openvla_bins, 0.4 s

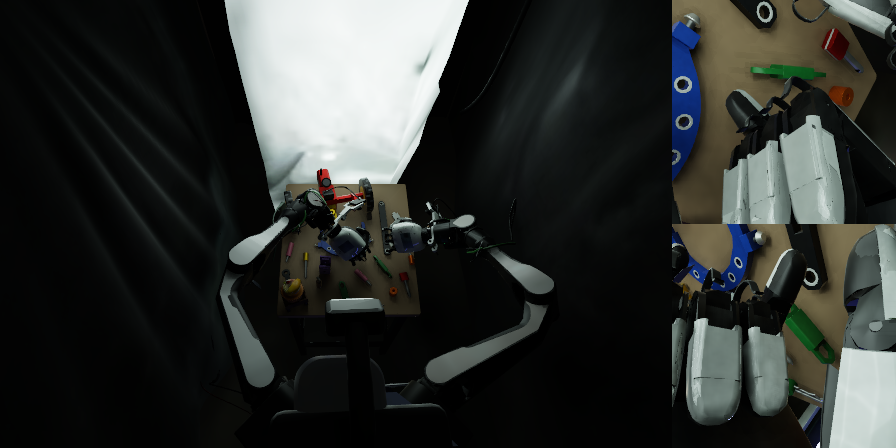R 217 41 1251, 0 49 87, 100 -3 1, 29, tips 49 97 61, 51 43 67, 27 74 -2, 39 71 -18, 48 69 -36. L 71 59 1254, 13 28 95, 63 72 -30, 41, tips 33 -111 65, 36 -37 73, 25 -74 9, 40 -72 -4, 57 -69 -15. Camera 1163, 1 -49 -87

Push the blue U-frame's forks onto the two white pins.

128 128 128 128 128 128 94 128 128 128 128 128 128 128 128 128 128 128 128 128 128 128 128 139 144 129 132 125 96 128 128 128 128 128 128 128 128 128 128 128 128 128 128 128
